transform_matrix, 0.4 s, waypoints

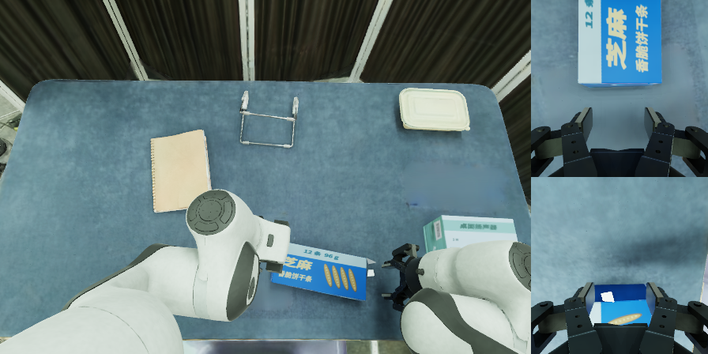R 315 -275 80, 2 21 -98, -99 11 0, 52. L 365 10 77, -4 -21 -98, -99 17 0, 52. Camera 255 14 849, 36 -2 -93, 1 -100 2
right matrix: -0.110 -0.994 0.021 0.315 -0.970 0.112 0.214 -0.275 -0.215 0.003 -0.977 0.080; gripper: 0.052
left matrix: -0.164 -0.986 -0.037 0.365 -0.963 0.168 -0.209 0.010 0.212 0.001 -0.977 0.077; gripper: 0.052

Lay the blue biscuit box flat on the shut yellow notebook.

right matrix: -0.105 -0.994 0.018 0.314 -0.972 0.107 0.207 -0.276 -0.208 0.005 -0.978 0.078
left matrix: -0.164 -0.986 -0.036 0.363 -0.964 0.168 -0.208 0.009 0.211 0.001 -0.977 0.078
